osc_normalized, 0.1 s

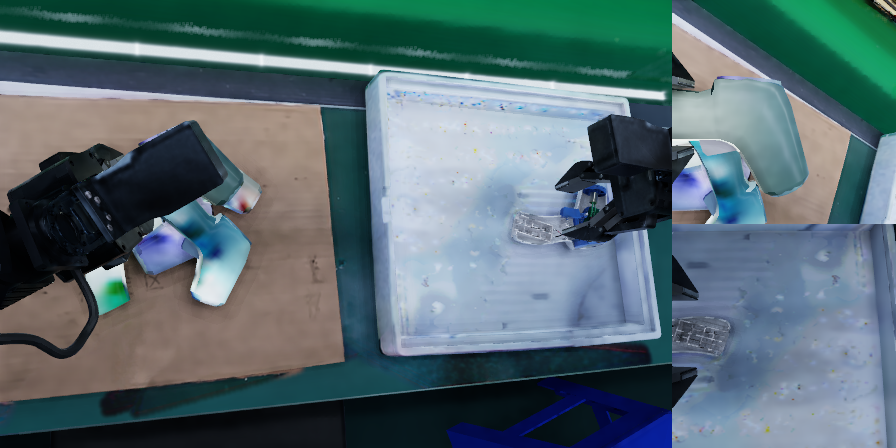R 285 -317 121, -9 15 -98, 99 -8 -10, 49. L 302 185 120, 44 -35 -83, -83 -50 -23, 42. Camera 154 201 697, 18 -35 -92, -7 -94 34

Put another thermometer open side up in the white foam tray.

[0.019, 0.075, 0.031, 0.108, 0.043, -0.001, 0.09, 0.013, -0.053, 0.030, -0.019, -0.099, -0.074, 1.00]
